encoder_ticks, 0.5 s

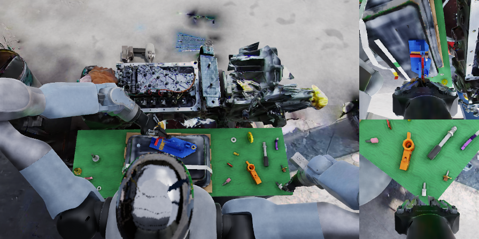R joints -67 -31 -19 113 64 -19 -24, 184 -496 530, -5 6 -100, 67 -74 -8, 26. L joints 106 56 -53 -114 104 12 -36, 330 24 681, -18 -66 -73, 96 -27 1, 6. Camera -28 -38 1726, 38 1 -92, 6 -100 1
1283,1698,1829,3335,2780,1829,1776,26,3259,2688,1442,755,3234,2183,1633,6

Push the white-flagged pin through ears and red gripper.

1271,1719,1833,3320,2771,1827,1783,26,3267,2688,1445,759,3240,2187,1634,0
